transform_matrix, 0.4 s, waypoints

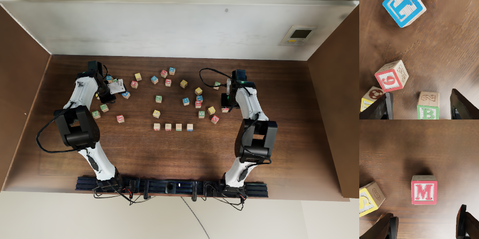R 408 -272 85, 19 0 -98, 3 -100 0, 55. L 425 338 84, 18 3 -98, -86 -47 -17, 50. Camera -9 -43 933, 36 2 -93, 4 -100 0
right matrix: 0.980 0.027 0.195 0.408 0.026 -1.000 0.004 -0.272 0.195 0.001 -0.981 0.085; gripper: 0.055
left matrix: 0.470 -0.864 0.180 0.425 -0.881 -0.472 0.035 0.338 0.055 -0.175 -0.983 0.084; gripper: 0.050

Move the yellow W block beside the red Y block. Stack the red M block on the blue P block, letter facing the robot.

right matrix: 0.999 0.027 0.047 0.422 0.027 -1.000 -0.004 -0.273 0.047 0.005 -0.999 0.088; gripper: 0.056
left matrix: 0.322 -0.942 0.092 0.455 -0.938 -0.303 0.170 0.393 -0.133 -0.141 -0.981 0.079
